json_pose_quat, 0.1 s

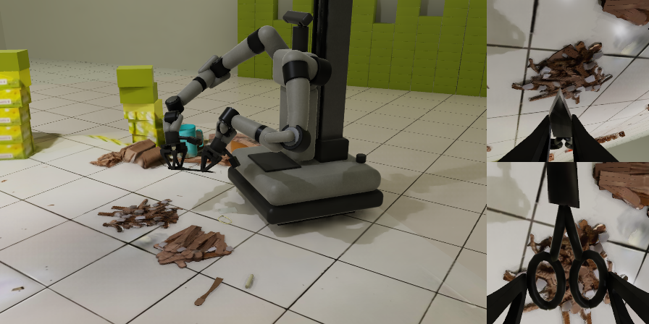R 455 -96 198, -1 32 -95, 59 76 25, 70. L 362 -28 198, 52 -10 -85, 58 78 26, 18. Camera 848 1689 876, -33 -88 -34, -94 35 0
{"right": {"position": [0.455, -0.096, 0.198], "rotation": [0.056, -0.308, -0.938, -0.151], "gripper": 0.070}, "left": {"position": [0.362, -0.028, 0.198], "rotation": [0.270, 0.332, 0.903, 0.043], "gripper": 0.018}}

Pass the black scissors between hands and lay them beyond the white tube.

{"right": {"position": [0.455, -0.095, 0.199], "rotation": [0.057, -0.308, -0.938, -0.152], "gripper": 0.090}, "left": {"position": [0.363, -0.027, 0.197], "rotation": [0.269, 0.333, 0.903, 0.048], "gripper": 0.007}}
